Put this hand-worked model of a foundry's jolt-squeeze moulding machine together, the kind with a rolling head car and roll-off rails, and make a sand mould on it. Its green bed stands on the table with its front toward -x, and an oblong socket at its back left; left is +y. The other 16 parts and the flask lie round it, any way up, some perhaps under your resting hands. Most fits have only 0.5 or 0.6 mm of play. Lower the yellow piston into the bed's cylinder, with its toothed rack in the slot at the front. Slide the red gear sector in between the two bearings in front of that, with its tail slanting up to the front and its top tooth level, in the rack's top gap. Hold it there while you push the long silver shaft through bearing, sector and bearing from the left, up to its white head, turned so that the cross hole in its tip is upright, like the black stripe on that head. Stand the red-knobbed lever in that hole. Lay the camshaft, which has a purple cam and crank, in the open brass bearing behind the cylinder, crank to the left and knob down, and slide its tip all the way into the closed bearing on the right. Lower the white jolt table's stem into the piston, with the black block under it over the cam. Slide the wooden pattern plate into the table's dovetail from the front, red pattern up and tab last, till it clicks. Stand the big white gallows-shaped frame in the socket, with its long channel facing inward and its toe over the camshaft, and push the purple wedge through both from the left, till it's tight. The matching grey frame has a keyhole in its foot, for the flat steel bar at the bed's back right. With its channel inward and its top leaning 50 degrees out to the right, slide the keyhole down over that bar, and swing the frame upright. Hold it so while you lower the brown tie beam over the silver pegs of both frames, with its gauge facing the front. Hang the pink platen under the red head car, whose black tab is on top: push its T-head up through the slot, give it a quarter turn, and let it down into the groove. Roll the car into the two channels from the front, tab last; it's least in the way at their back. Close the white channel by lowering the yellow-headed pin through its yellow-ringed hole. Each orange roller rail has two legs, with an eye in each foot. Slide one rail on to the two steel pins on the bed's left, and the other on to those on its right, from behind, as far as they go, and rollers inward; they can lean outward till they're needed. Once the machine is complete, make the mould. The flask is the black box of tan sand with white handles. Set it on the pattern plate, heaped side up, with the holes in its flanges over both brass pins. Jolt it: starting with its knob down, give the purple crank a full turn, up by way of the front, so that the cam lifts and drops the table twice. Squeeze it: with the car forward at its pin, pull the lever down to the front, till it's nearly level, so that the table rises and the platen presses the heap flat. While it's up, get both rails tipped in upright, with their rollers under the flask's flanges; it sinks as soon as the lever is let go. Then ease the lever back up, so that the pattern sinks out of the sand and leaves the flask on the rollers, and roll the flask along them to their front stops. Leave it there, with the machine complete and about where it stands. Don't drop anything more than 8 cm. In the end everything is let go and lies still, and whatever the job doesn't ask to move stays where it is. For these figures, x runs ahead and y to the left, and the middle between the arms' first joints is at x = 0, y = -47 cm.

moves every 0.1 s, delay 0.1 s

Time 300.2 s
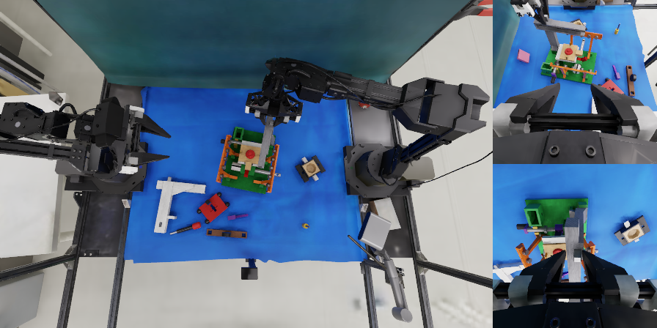C578 R522653314501599486598496480025 L454629287580560500501500400049

R499450510503499509500 L489557474495505517500
R499450513507496521500 L481566472496505520500
R499452515510494532500 L476569473497505521500
R501460515512495532500 L468569476499505521500
R503468513512496528500 L464568479500504521500
